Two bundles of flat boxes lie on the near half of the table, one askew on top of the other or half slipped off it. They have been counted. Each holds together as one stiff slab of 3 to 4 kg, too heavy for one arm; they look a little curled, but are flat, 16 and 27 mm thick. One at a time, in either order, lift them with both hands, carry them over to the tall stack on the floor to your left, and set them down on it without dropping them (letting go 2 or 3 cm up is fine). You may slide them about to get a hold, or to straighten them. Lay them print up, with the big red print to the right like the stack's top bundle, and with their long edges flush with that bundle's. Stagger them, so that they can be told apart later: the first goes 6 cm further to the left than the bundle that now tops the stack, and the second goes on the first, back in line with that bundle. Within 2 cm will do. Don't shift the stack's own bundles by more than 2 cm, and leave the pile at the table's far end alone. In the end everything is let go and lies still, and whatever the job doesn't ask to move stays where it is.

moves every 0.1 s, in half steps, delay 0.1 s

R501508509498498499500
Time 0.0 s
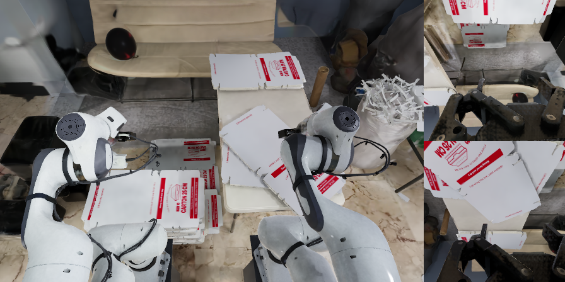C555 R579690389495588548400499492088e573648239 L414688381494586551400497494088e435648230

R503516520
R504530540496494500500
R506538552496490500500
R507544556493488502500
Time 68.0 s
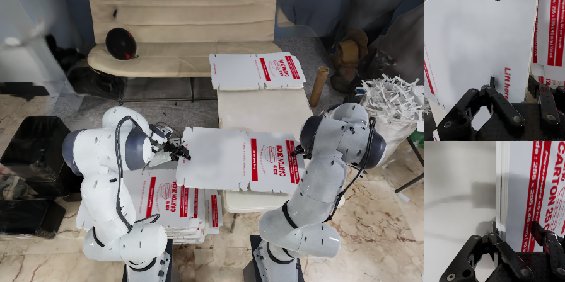C555 R609773414439579503421439505058e591638347 L467774407562578496422562504056e434632333

R426484493 L444484490
R424486493 L444484490
R424486491502500501490 L443484487503498499490
R426486493 L445484488
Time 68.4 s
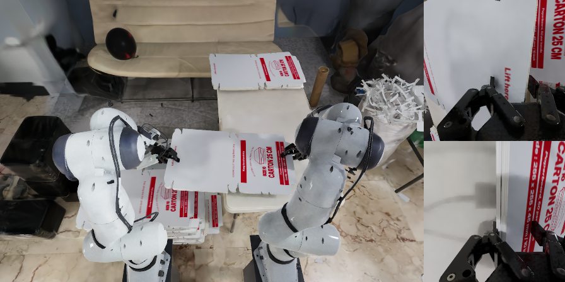C555 R594773412439579502421439504058e586634343 L453774403562578497422562503056e430631331

R424486493502498501490 L444484490
R424486493 L443484492
R423484495 L443484492
R424484493 L441484491501500498490
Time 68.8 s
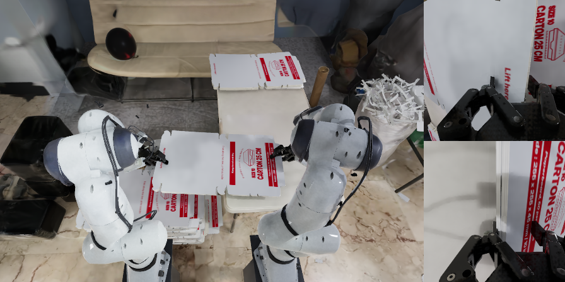C555 R580773410439579502421438503058e581631340 L438773399562578498422562503056e426630330

R424486493 L442484489
R424486493 L444486490501500498490
R425486495500500500490 L444488490
R425486495 L443486492501498496490
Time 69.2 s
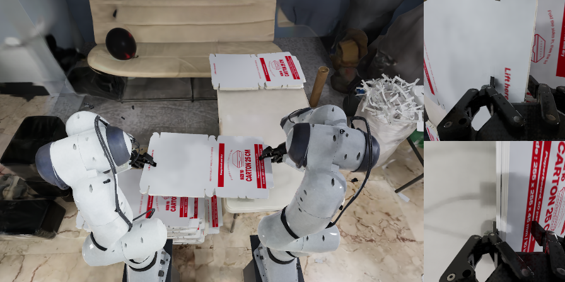C555 R566773407438579501421438503058e577629336 L424773396562578498422562502056e421630329

R423486495502500501490 L443486492
R422488492 L441486491
R424486493500500500490 L443486492
R425486495 L443484492
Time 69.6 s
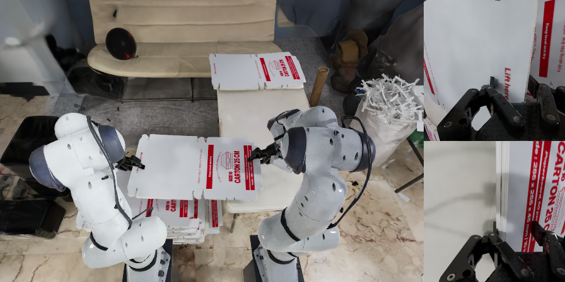C555 R551773405439579500421439502058e573628334 L410773392562578499422562501056e417632329

R423486495 L443484492
R422488492502500501490 L441484491501500498490
R424488493 L444486490
R423486495 L443486492
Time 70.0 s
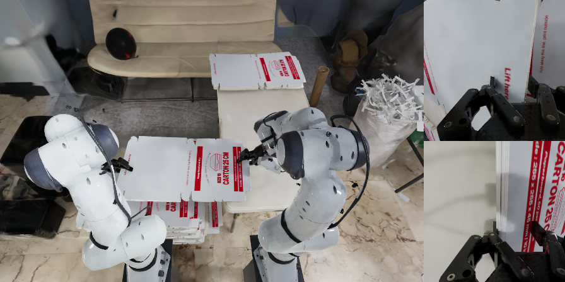C555 R537773403439579500421439501058e569627332 L396773389562578500422562500056e412634330

R423486495 L441484491
R423486495502500501490 L443484492501500498490
R423486495 L442486489
R423486495 L441486491
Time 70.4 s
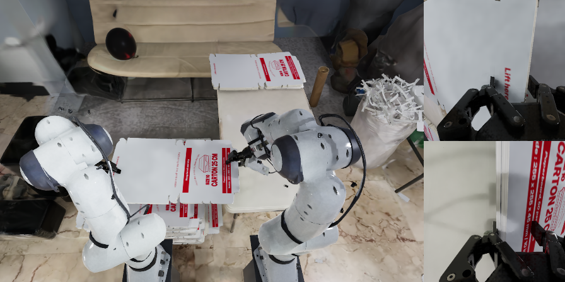C555 R523772400438579499421439501058e565627331 L382773385562578500422562500056e407636332

R421488494500500500490 L441488491501500496490
R420488496 L440486490
R420488496502498501490 L440486490501498498490
R421488494 L441482493
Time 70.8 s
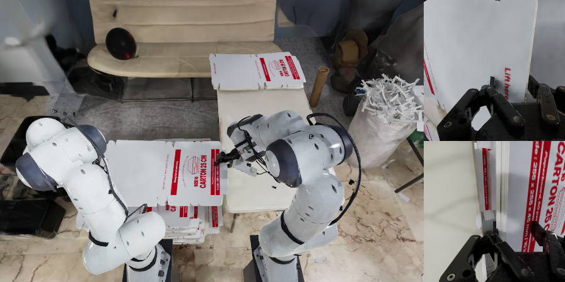C555 R509772398439579499421439500058e561627331 L368773382562578501422562499056e401640334

R420488496 L441484493
R419488495 L439486492
R421488494 L439486492
R419486493 L439484492
